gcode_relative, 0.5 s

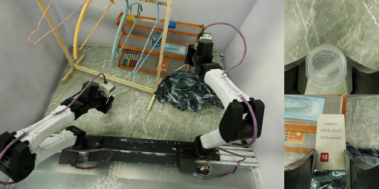R 443 -260 232, 90 -8 -43, -8 -100 1, 46. L 211 196 78, 60 -36 -72, -54 -84 -3, 57. Camera -181 -15 841, 52 2 -85, 6 -100 1

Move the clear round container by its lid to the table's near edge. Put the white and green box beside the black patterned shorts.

T1 G91 G1 X-62.2 Y-0.5 Z-5.5 A0.1 B4.8 C2.7 S27.9
T2 G91 G1 X-41.5 Y16.4 Z-6.7 A-0.2 B-0.5 C-4.9 S41.9
